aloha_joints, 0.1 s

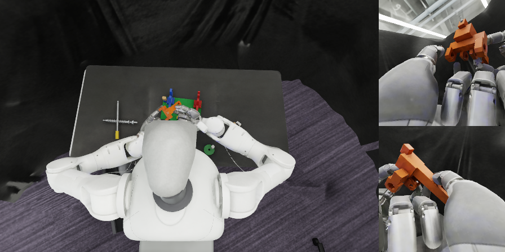R joints 39 -49 26 106 38 5 -19, 388 6 252, 29 71 65, 6 -69 72, 14, tips -36 -87 193, -34 -107 192, -17 -77 100, 3 -78 93, 23 -84 83. L joints 39 -59 8 113 11 12 37, 372 74 251, 30 -56 77, 62 -50 -61, 33, tips -46 74 199, -44 115 198, -20 75 101, 1 77 96, 18 80 85. Camera -9 -42 1240, 30 -2 -95, -2 -100 1
[0.681, -1.033, 0.141, 1.964, 0.188, 0.211, 0.645, 0.35, -0.046, 0.074, 0.199, -0.044, 0.115, 0.198, -0.020, 0.075, 0.101, 0.001, 0.077, 0.096, 0.018, 0.080, 0.085, 0.675, -0.854, 0.451, 1.854, 0.668, 0.089, -0.327, 0.14, -0.036, -0.087, 0.193, -0.034, -0.107, 0.192, -0.017, -0.077, 0.100, 0.003, -0.078, 0.093, 0.023, -0.084, 0.083]

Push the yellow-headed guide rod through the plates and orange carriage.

[0.557, -1.033, 0.253, 1.942, 0.140, 0.240, 0.611, 0.38, -0.046, 0.074, 0.198, -0.043, 0.115, 0.198, -0.020, 0.075, 0.101, 0.001, 0.077, 0.096, 0.018, 0.080, 0.085, 0.693, -0.863, 0.451, 1.853, 0.625, 0.085, -0.323, 0.00, -0.036, -0.087, 0.193, -0.034, -0.107, 0.192, -0.017, -0.077, 0.100, 0.003, -0.078, 0.093, 0.023, -0.084, 0.083]
